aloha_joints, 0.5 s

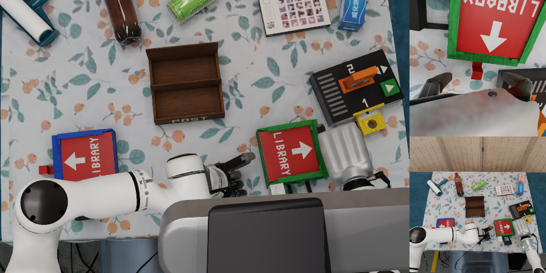R joints -6 -93 37 -110 112 -39 95, 350 -281 82, 12 -7 -99, 95 28 10, 75, tips -8 58 130, -8 150 137, -14 92 79, -32 91 75, -51 96 71. L joints -88 -100 -38 -73 -85 53 -6, 347 -113 80, 49 -83 -27, -13 24 -96, 18, tips -3 75 134, -2 119 140, 8 87 85, 26 89 81, 44 95 78. Camera 203 -7 1102, 19 -1 -98, -8 -100 0
[-1.541, -1.747, -0.659, -1.282, -1.476, 0.921, -0.105, 0.19, -0.003, 0.075, 0.134, -0.002, 0.119, 0.140, 0.008, 0.087, 0.085, 0.026, 0.089, 0.081, 0.044, 0.095, 0.078, -0.112, -1.617, 0.644, -1.922, 1.952, -0.688, 1.666, 0.78, -0.008, 0.058, 0.130, -0.008, 0.150, 0.137, -0.014, 0.092, 0.079, -0.032, 0.091, 0.075, -0.051, 0.096, 0.071]

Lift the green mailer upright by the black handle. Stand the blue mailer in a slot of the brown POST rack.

[-1.626, -1.638, -0.649, -1.319, -1.618, 1.194, -0.047, 0.86, -0.004, 0.052, 0.136, -0.003, 0.144, 0.145, 0.008, 0.087, 0.085, 0.026, 0.089, 0.081, 0.044, 0.095, 0.078, -0.150, -1.552, 0.473, -1.731, 1.251, -0.769, 2.116, 0.86, -0.008, 0.058, 0.130, -0.008, 0.149, 0.137, -0.014, 0.092, 0.079, -0.032, 0.091, 0.075, -0.051, 0.096, 0.071]
